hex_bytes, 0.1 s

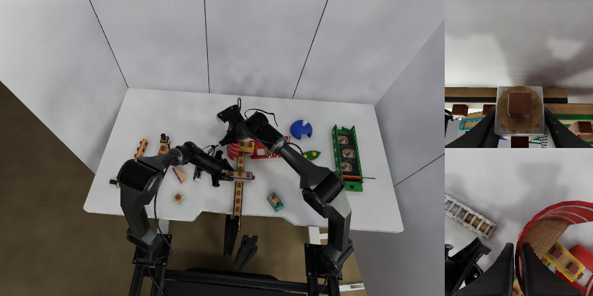R 37 823 517, -29 88 38, 80 0 60, 6. L 37 953 419, 70 71 -7, 9 0 100, 31. Camera 993, 1 87 49, 100 -1 0

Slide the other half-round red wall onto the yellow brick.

7F38127F87FF7E37F6FFF800800800800800800FFF
